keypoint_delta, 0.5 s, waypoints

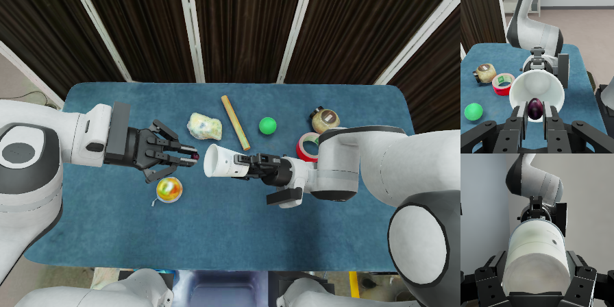R 4 544 184, -86 -50 -1, 50 -86 1, 60. L -91 490 184, 87 50 2, 3 0 -100, 16. Camera 871, 0 93 36, 100 0 0

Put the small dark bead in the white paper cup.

R500500500503496500498504500 L543527500499499507500500487
